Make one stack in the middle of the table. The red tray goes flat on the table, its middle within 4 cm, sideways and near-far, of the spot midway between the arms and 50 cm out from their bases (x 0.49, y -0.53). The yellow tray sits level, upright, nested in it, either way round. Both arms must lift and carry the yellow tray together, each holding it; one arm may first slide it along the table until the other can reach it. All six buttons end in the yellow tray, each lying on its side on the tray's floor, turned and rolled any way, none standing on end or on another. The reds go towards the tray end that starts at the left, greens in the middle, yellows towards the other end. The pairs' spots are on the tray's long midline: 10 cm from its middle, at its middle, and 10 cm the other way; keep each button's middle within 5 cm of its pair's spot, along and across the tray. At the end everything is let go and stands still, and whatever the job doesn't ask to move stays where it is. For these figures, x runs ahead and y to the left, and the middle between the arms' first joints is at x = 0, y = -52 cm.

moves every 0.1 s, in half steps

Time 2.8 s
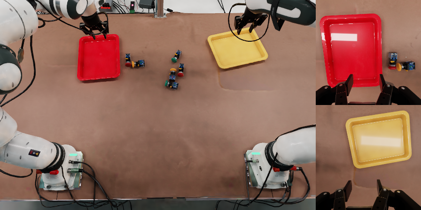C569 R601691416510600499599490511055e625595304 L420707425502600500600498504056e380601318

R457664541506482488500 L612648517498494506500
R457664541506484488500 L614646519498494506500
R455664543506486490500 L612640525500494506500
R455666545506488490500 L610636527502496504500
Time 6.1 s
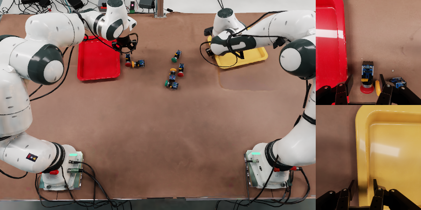C569 R588755429518598505596482523032e615621336 L447743428500600498600501508056e395621336

R498500504500500500460
R500502502498500500475
R500502500498500500479
R500502500498500500479
R494488466498496500479
R489472432498492500490
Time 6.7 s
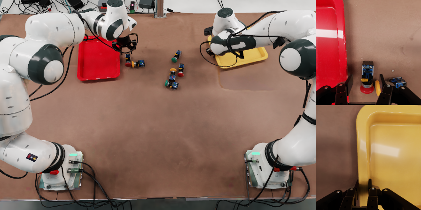C569 R587755429518598505595482523021e615620336 L447743428500600498600501508056e395621336

R474472366498484500490
R462472306498476500490
R451474255500472500490
R449474225500472500490
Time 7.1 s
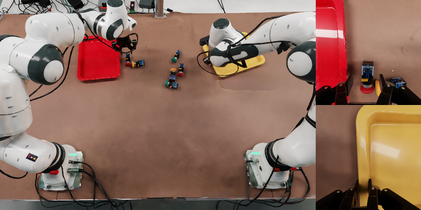C569 R580755409518598506592481534021e613612328 L447743428500600498600501508056e395621336

R446474217502476502490
R447474221502478502490
R443474235502482502490
R439476249502486502490
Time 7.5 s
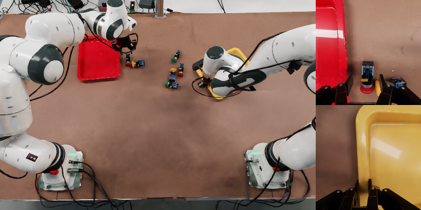C569 R567754371517598507588482545020e611601312 L447743428500600498600501508056e395621336

R425478267502490502490
R415480281504494502490
R397482299504502502490
R386484313504508502490
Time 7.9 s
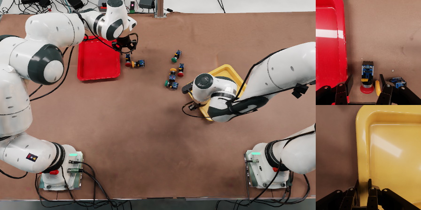C569 R550753339516598508586482547020e606597300 L447743428500600498600501508056e395621336

R366486338502518502490
R348488360500526500490
R317494398498540500490
R289504427496552498490
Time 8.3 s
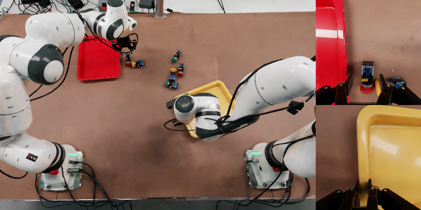C569 R527749319516598510592481535019e598599297 L447743428500600498600501508056e395621336

R280514471492560498490
R280524501490564498490
R326528522490554498490
R372528528490542498490
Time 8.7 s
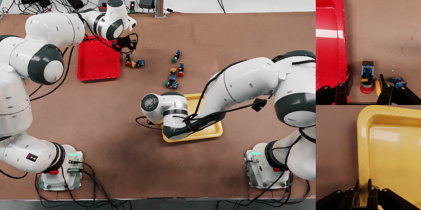C569 R498750319518598505598482509020e583611303 L447743428500600498600501508056e395621336

R426522513492528498490
R460512498492516500490
R482502486494508500490
R490496480494506502490
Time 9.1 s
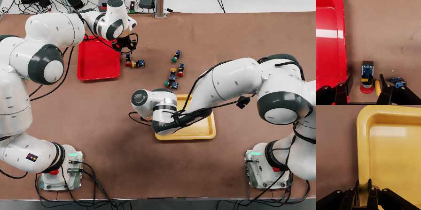C569 R492753322519598503598481502020e577618306 L447743428499600498600501508056e395621336

R494492478494504502524
R496492480494504502524
R496476484496504502524
R496460490498502500516
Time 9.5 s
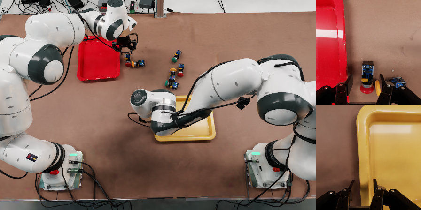C569 R490752319518598500598482500042e577618306 L447743428499600498600501508056e395621336

R494432500
R496408504
R512404534498498500518
R531412562496498502518
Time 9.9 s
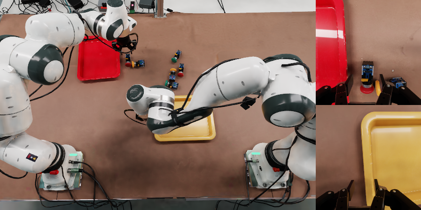C569 R487742321517599500599483498050e579615305 L447743428499600498600501508056e395621336

R555438607490502506517
R576460641484504510505
R592482661480508512500
R598496665478510516500
